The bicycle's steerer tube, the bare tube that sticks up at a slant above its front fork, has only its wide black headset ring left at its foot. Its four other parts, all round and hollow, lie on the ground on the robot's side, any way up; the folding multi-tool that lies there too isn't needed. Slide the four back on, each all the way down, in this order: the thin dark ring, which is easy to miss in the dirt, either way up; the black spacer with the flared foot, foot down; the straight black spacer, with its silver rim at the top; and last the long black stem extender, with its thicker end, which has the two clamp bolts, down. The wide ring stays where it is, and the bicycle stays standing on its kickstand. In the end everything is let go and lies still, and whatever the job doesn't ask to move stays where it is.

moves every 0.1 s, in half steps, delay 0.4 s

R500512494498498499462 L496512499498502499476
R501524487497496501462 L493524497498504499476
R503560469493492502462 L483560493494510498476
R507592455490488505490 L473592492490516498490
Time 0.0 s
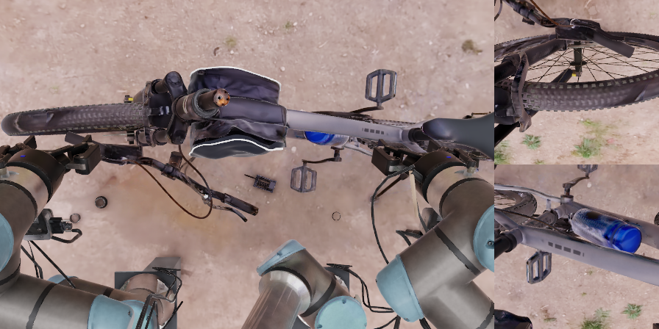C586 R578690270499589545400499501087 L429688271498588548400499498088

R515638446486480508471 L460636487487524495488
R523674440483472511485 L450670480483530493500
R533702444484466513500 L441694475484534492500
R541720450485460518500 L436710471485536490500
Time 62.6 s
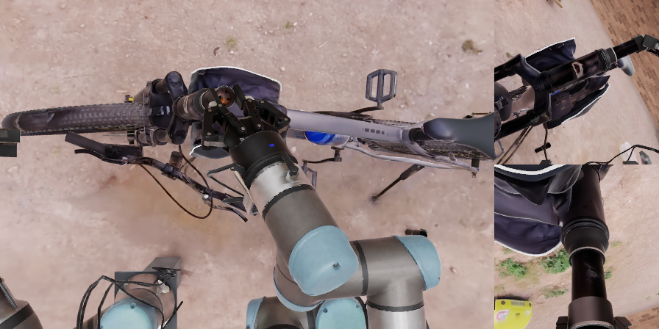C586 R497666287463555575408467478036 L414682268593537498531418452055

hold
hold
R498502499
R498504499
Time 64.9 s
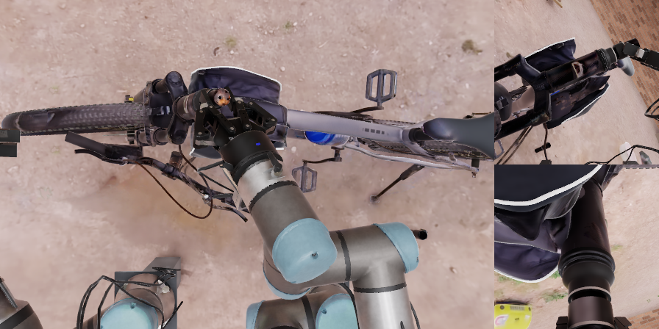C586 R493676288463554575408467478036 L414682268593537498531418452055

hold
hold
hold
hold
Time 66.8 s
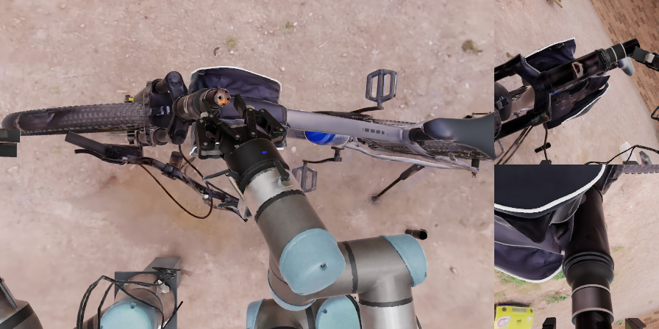C586 R496673284463556575408467479054 L414682268593537498531418452055

R685648465445554530500
R680660469446554535500
R675668470447552537500
R669674469447550542500
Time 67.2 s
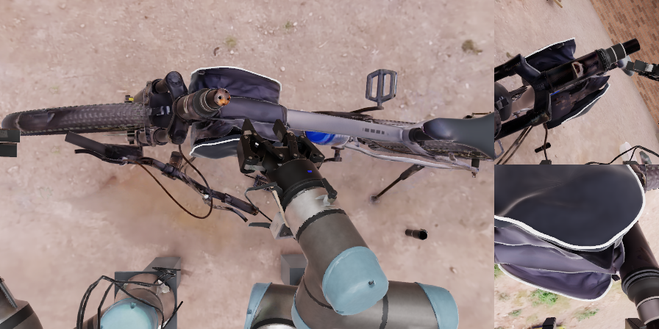C586 R515680276470565570409459499054 L414682268593537498531418452055

R663678467450548545500
R661680462453548548500
R658682459454546551500
R656682453457546554500
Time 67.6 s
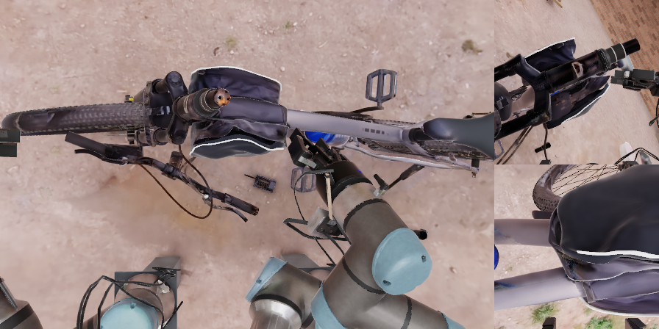C586 R538699273476576560418451529054 L414682268593537498531418452055

R653682448460544558500
R652682441466544560500
R650682436469544563500
R646680428475544565500
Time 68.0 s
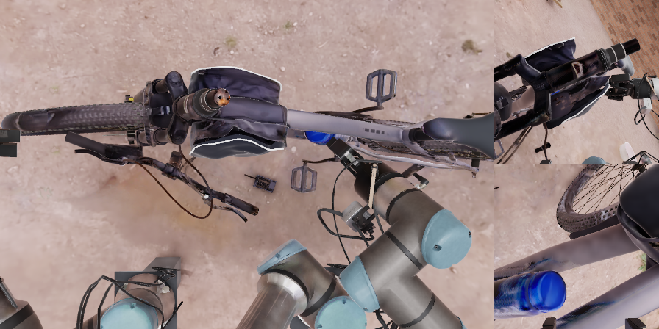C586 R558720269472582549436446554054 L414682268593537498531418452055

R644678423479544565500
R640676417485546567500
R637676414487546566500
R632676410492548565500
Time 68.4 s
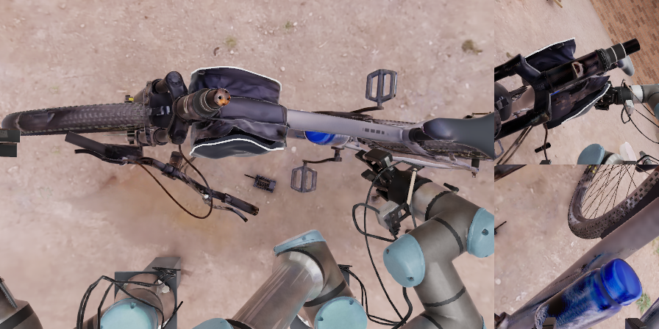C586 R577742263460581543461443573054 L414682268593537498531418452055

R629676406494550564500
R625676405499550564500
R624676402501552563500
R623676400503554559500
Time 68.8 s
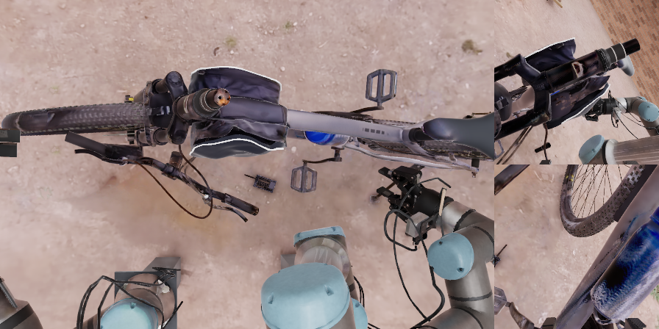C586 R595763253447572545492443582054 L414682268593537498531418452055

R621678399505554558500
R618682396507556554500
R616686395507558552500
R612688395506558550500
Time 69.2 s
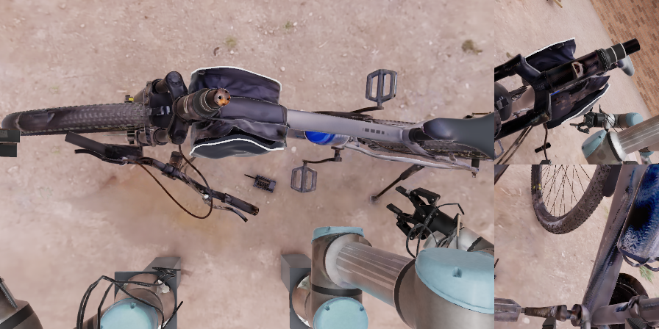C586 R611784242441558556524446581054 L414682268593537498531418452055

R610692395506560550500
R608694394507560548500
R608694394508562546500
R605696395509562544500
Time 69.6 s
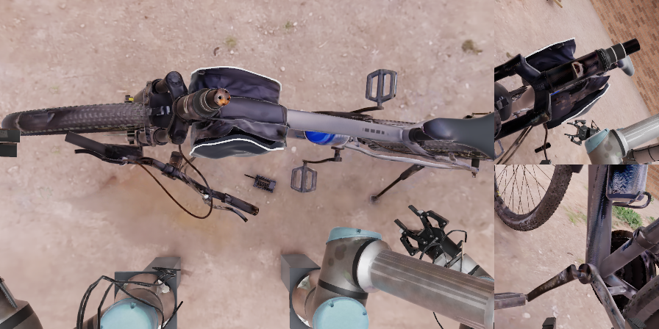C586 R626806230444543571554454570054 L414682268593537498531418452055

R605698395509564544500
R603698396509564542500
R601700396509564542500
R598700397510564540500
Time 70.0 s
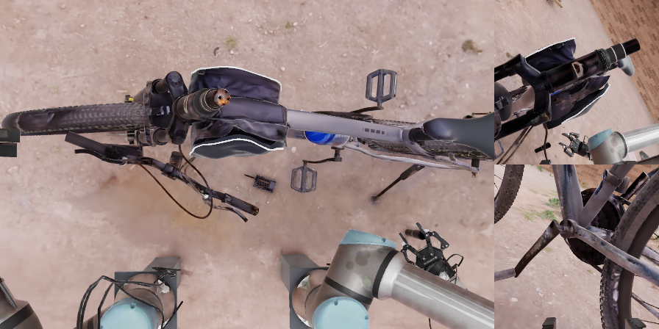C586 R640828217457531585578465552054 L414682268593537498531418452055

R598702397510564540500
R588686406510558536500
R580672415508554533500
R562634436507542526500
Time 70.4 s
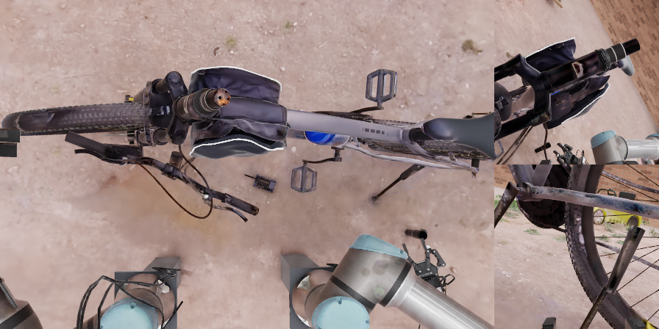C586 R653852204476521595594479528054 L414682268593537498531418452055

R545602451507532520500
R529566470506520513500
R515540482503512508500
R507520492502506505500
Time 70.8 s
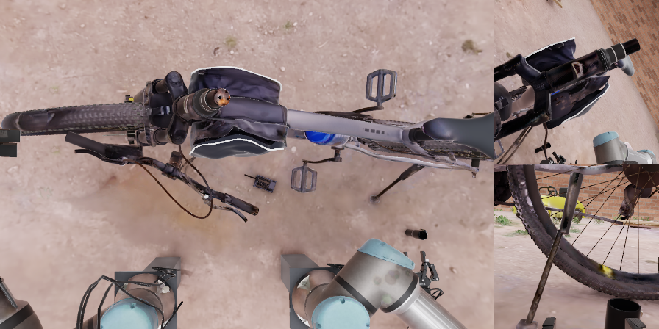C586 R664875193498516599600493503054 L414682268593537498531418452055

R503510497
R501504498
hold
hold
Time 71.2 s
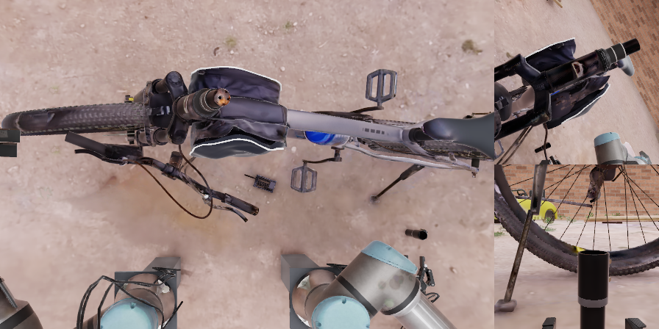C586 R669884188507514599600499493054 L414682268593537498531418452055

hold
hold
hold
R501502509
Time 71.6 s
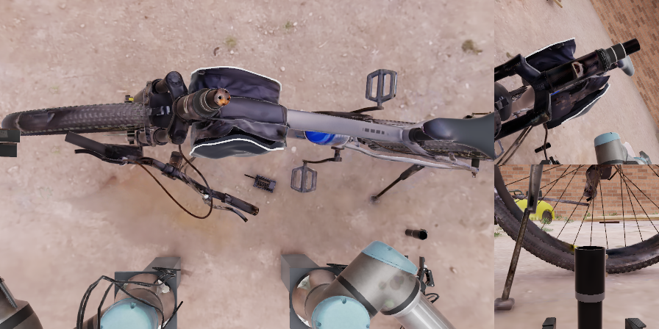C586 R669885188508514599600501492054 L414682268593537498531418452055

R502504516
R505510536496500499500
R510516557
R511522582494500498500
R515526600494500498500
R513524604
R511522605
R507516586
R505512569
